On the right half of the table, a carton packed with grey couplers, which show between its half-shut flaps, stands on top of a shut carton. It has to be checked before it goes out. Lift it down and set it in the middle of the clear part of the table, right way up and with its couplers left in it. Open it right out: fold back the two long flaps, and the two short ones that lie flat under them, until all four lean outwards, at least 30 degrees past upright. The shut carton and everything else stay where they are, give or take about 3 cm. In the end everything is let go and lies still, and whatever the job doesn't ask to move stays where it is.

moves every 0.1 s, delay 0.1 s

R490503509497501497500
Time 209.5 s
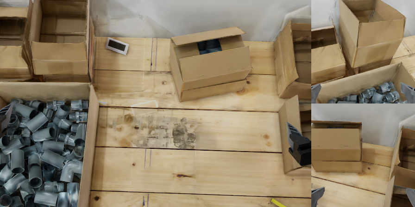C567 R571666312482560578598501522078e608596198 L423663320525558577595500469079e379600202

R479506517494502494500
R466504523493499492500
R465504524492498492500
R465503525492498492500
R467504526493498491500
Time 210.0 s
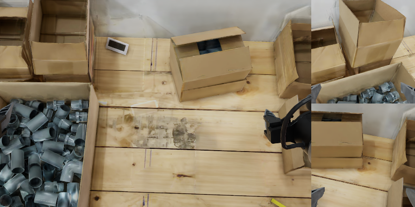C567 R560670322494572569599494515078e611591224 L423663320525558577595500469079e379600202

R467505525493498490500
R467506525492498490500
R475504517495498493500
R475504517496499494500
R474507519493501493500
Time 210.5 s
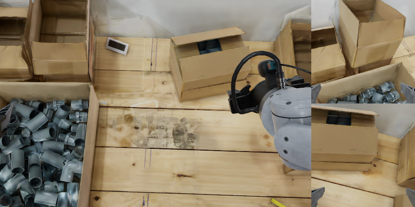C567 R549672332505580559597483515078e602580259 L423663320525558577595500469079e379600202

R468506525492500491500
R476504517495499494500
R476504517495499494500
R476508519492501492500
R468506526493500492500
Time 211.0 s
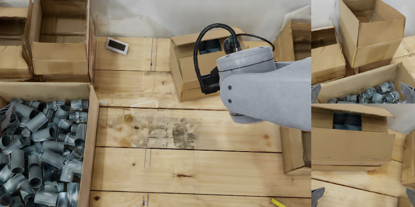C567 R539675341515586549595474516078e588578276 L423663320525558577595500469079e379600202

R476505517496500495500
R477505517495500494500
R476507518492501493500
R471505522494501493500
R477505516496501495500
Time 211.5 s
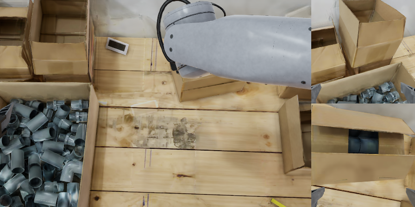C567 R527677352527589537592465517078e567581289 L423663320525558577595500469079e379600202

R481504512496500496500
R485504511496500496500
R486503510497500496500
R488503507497501497500
R490503505
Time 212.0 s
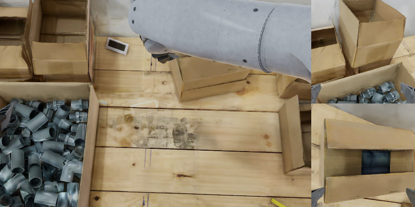C567 R520679358534589531590460518078e554585293 L423663320525558577595500469079e379600202

R493502505499500499500
R495502503
R495501502499500499500
R495502502498500498500
R494502503
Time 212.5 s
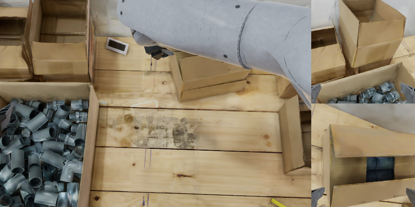C567 R518679360536589529589458519078e548587294 L423663320525558577595500469079e379600202

R494502503499500499500
R496502501
R498501500
hold
hold
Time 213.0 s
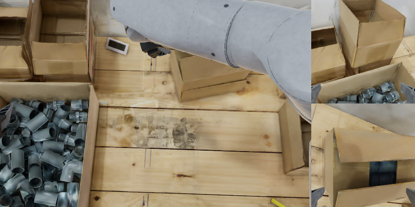C567 R517680361536589528589458519078e545589294 L423663320525558577595500469079e379600202

hold
R499514502499499500500
R499528504499497500500
R500533504
R499528502
R499522502
R500518502
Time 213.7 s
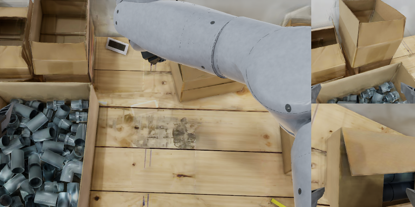C567 R516692363535589528588458521078e541596294 L423663320525558577595500469079e379600202

R501515502
R501512502
R501509501
R503506501
R504505502
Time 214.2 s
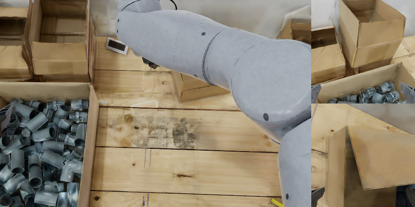C567 R517698364535589528588458522078e538601293 L423663320525558577595500469079e379600202

R504504502e496499500
R504504502e496498500
R504502504
R504501503
R502501501
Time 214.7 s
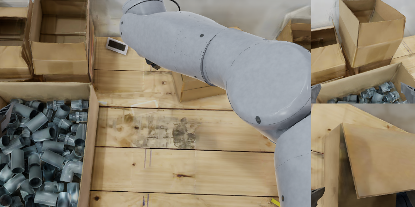C567 R519699364535589528588458522078e537601293 L423663320525558577595500469079e379600202

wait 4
R501502500
R501504500
R500505500
R500505501
R499505500
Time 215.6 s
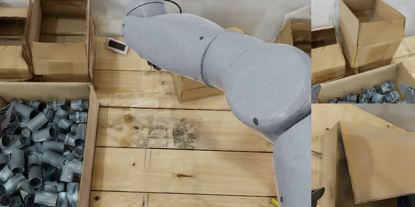C567 R519701365535589528588458522078e537602293 L423663320525558577595500469079e379600202

R500504500
R499504500
R499505500
R499505499
R499505499
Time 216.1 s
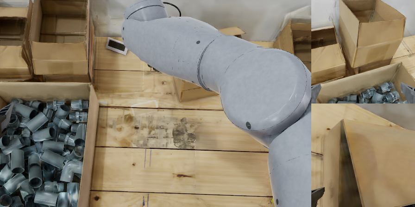C567 R519703365536589528588458521078e536604293 L423663320525558577595500469079e379600202

R500500500
R500500500
hold
hold
R500499500500500500460
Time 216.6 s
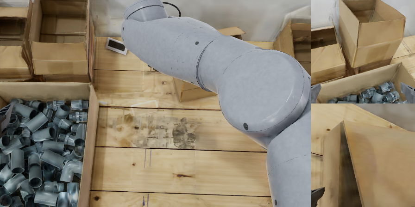C567 R519703365536589528588458522078e535604292 L423663320525558577595500469079e379600202

R500498499500500500460
R499500499500500500460
R499500499500500500460
R499500499500500500460
hold
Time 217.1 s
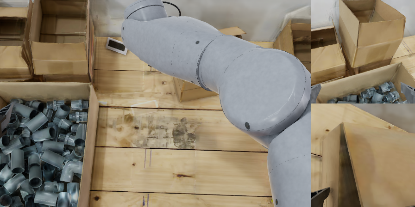C567 R519703365536589529588457521068e536603293 L423663320525558577595500469079e379600202

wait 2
R499494499
R500488499
R499482496500501500490
R500478494
R495484483502503500490
R493491474502505500490
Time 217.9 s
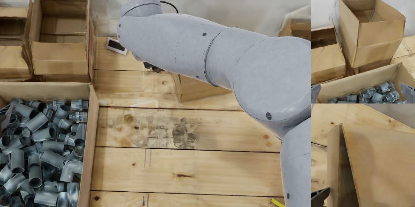C567 R517698360536589527589458520067e539599294 L423663320525558577595500469079e379600202

R492496473501504499490
R492497473501504499490
R491498471501505500490
R490500468500505500490
R494499481
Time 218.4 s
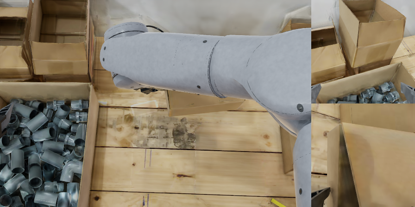C567 R511698342539589523590458511067e543596294 L423663320525558577595500469079e379600202

R494499481501503500490
R493499474502505500490
R489500466500504500490
R492500478
R492502479500503499490
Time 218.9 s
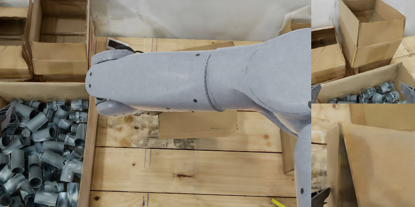C567 R508698330540589521591458506067e543596294 L423663320525558577595500469079e379600202

R491504474501505499490
R488507467500504500490
R489514470500503500490
R491521474500502500490
R494520480501501500490
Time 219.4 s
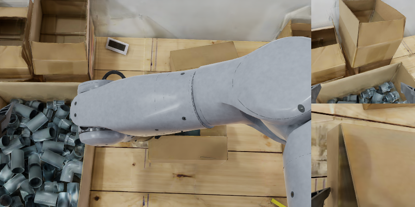C567 R502704315542589518591458498067e539601293 L423663320525558577595500469079e379600202

R496521487501501500490
R497522492
R498520495
R499517499
R500514502
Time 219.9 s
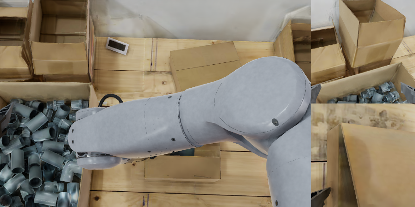C567 R501715310541589518591458498067e536608292 L423663320525558577595500469079e379600202

R500512502
R500508502
R500505503
R501504503
R500502503501501499514
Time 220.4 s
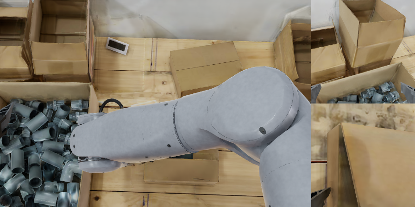C567 R501719310542589518591458497067e534611290 L423663320525558577595500469079e379600202

R500501503500501499512
R500501502500500500510
hold
hold
R500500502
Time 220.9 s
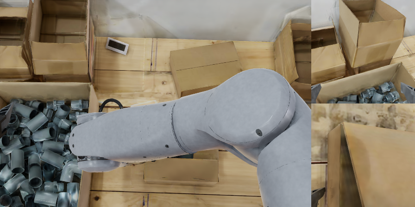C567 R501719310542589517590458497077e534611290 L423663320525558577595500469079e379600202

R500500502
R500494502
R501488501
R500490500
R500496500
hold
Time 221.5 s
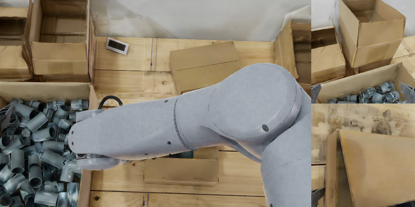C567 R501716311542589518591458497077e534609291 L423663320525558577595500469079e379600202

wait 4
R499495505495503500500
R498489510489505500500
R497486522489506500500
R497486527491506500500
R497491533496504501500
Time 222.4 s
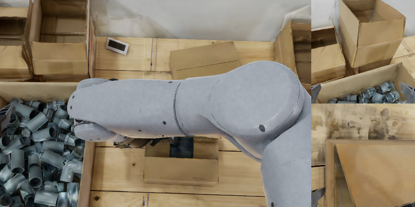C567 R500712315543590502590457498077e534609291 L423663320525558577595500469079e379600202

R498497536e489513494
R499500522e494514494
R499508516
R498512522
R499507510
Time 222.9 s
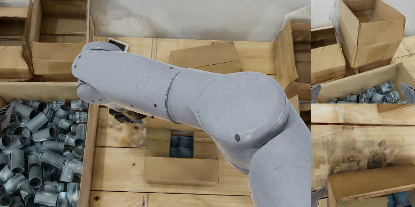C567 R501712330542591499591458497077e530613289 L423663320525558577595500469079e379600202

R498501490
R498501473e518503503
R501502467e522503503
R500504469
R501506471
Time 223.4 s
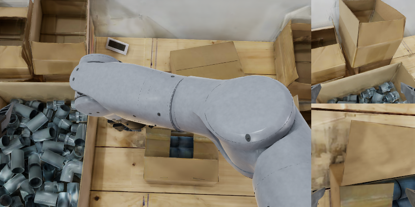C567 R499713321542591499591458496077e532615289 L423663320525558577595500469079e379600202

R502508468
R501508470
R501499471
R501490470
R500487467
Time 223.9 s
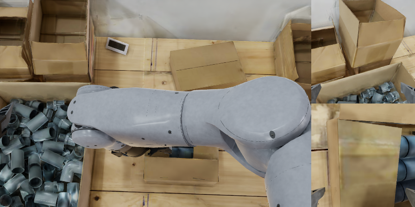C567 R499713304542591499591458496077e538615289 L423663320525558577595500469079e379600202

R500488466e504487505
R500494478e499488504
R501499481
R500503472
R499507467
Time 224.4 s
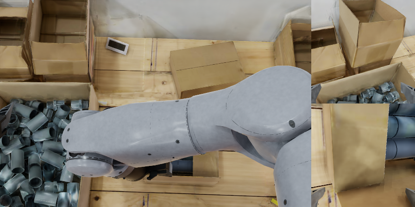C567 R499710291542591499591458495077e540611291 L423663320525558577595500469079e379600202

R500510471
R500494487499499504460
R500477500499499509460e522477508
R509475519501500513461e541470508
R518481529501500515480
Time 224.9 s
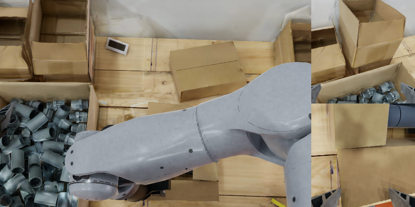C567 R499706286531595499595469498033e548608291 L423663320525558577595500469079e379600202

R517489521500501509492
R519497522501502508500
R519503524501500512500
R526503528500501512500
R518502516500501506500
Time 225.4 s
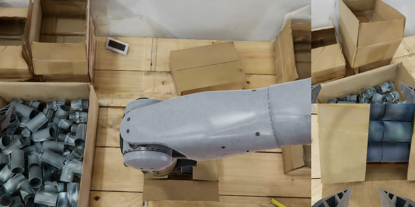C567 R507704298510599500599490498025e567602289 L423663320525558577595500469079e379600202

R514504514500502504500
R510506514500500506500e520507490
R514507517500501505500e521507489
R511507511500501505500
R509505510500501503500
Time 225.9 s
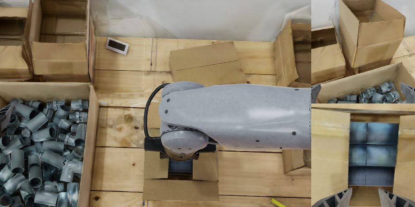C567 R512706304502600500600498497025e576602284 L423663320525558577595500469079e379600202

R506506506
R503507504
R501507502
R500507502
R500507502
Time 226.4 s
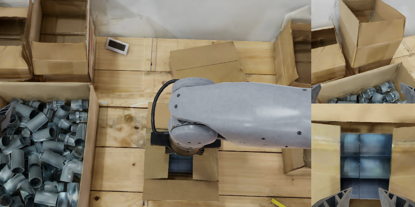C567 R514709306500600500600500496025e577603283 L423663320525558577595500469079e379600202

R500507501
R500506502
R500504501
R500502500
hold
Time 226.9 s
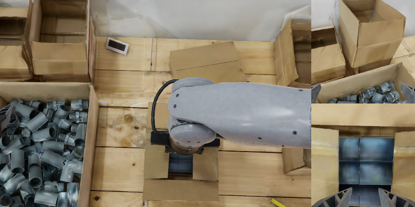C567 R514711307500600500600500496025e576604284 L423663320525558577595500469079e379600202

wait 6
R500503500
R500505500
R500505500
R500505500
R500505500
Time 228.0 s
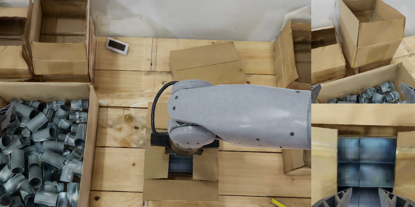C567 R514713307501600500600500496025e576605284 L423663320525558577595500469079e379600202

R500505499
R500505500
R500506500
R500505500
R500505499
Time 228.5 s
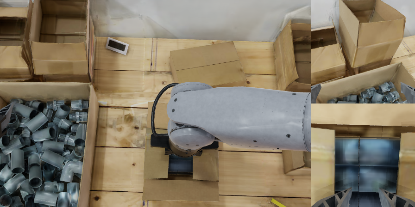C567 R514715307501600500600499496025e575606284 L423663320525558577595500469079e379600202

R500505500
R500500500
hold
R500500500
R501499499
R501498499
R501498499
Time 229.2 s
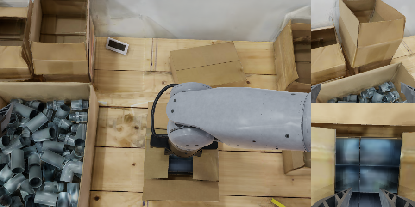C567 R514715307501600500600499497026e575606284 L423663320525558577595500469079e379600202

R500498501500500500540
R500498501500500500540
R500498500500500500539
R501499500500500500531
R500493500500500500531
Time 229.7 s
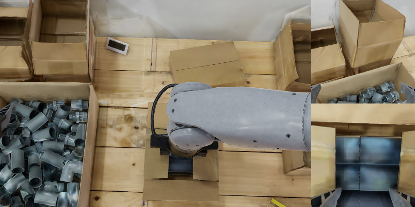C567 R514715307501600500600499497046e575606284 L423663320525558577595500469079e379600202

R500487500500500500531
R500485501500500500530
R500487501500500500527
R500489501500500500523
R500490501501500500519
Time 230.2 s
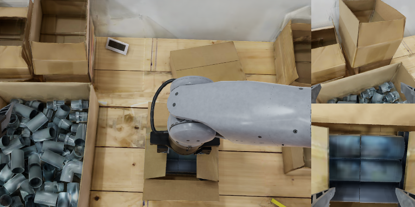C567 R514708307501600499600499497063e577603284 L423663320525558577595500469079e379600202

R500491501501500501514
R500491500500501501509
R501494500500501500505
R501497501
hold
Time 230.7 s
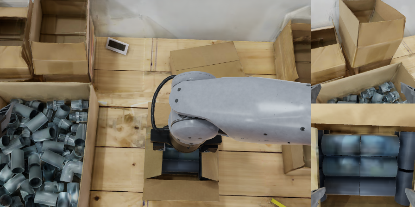C567 R515705307501600500600499497077e578601283 L423663320525558577595500469079e379600202

hold
hold
R499500500500500501460
R499502500500500501460
R498508500500500505460
R497513500500500509461
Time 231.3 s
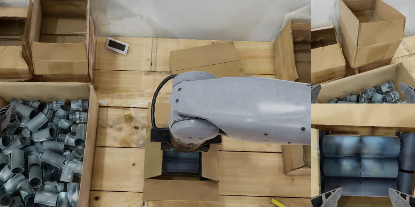C567 R514705307499600500600501497039e579601283 L423663320525558577595500469079e379600202

R496515500500501511473
R492515500499501511490
R484505499499500508500
R477494499500500506500
R471486500500500504500
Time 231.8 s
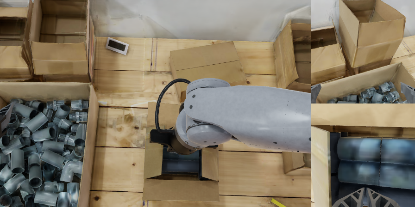C567 R508710308482598501598518497002e581605281 L423663320525558577595500469079e379600202

R470483498
R465488500
R461495500
R462506499
R464513498
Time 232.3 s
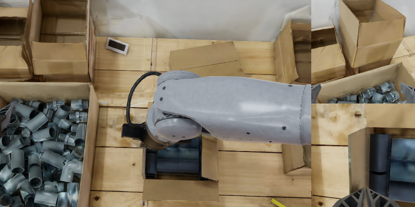C567 R493705309480598501598520496001e573605285 L423663320525558577595500469079e379600202

R480510497500499499500
R494503498500499498500
R516499500500500495500
R530497500500500492500
R535496500500500492500e516496495
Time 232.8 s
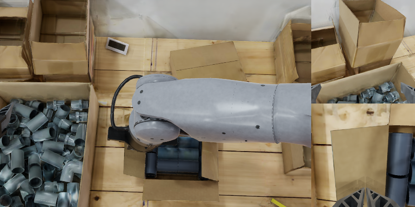C567 R490707308485599501599515497001e567608287 L423663320525558577595500469079e379600202

R535501500500500492500e515499495
R536506499499501491500
R538509498499500490500
R525505499500500493500
R525505500500500493500
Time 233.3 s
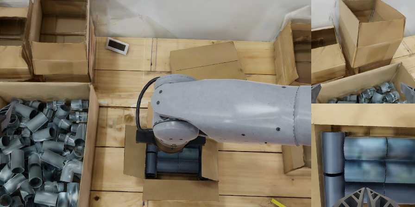C567 R508709308501600500600499497001e572606285 L423663320525558577595500469079e379600202

R531505500500500491500
R533505500500500490500
R528496500500500494500
R526488500500500497500
R529484501
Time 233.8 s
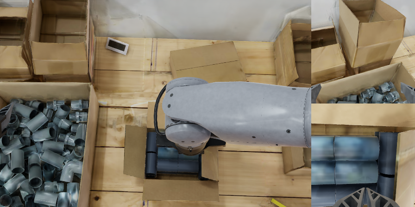C567 R523708307514599499599486497001e577603283 L423663320525558577595500469079e379600202

R531484501
R536492500
R537500500
R535509499
R529512499
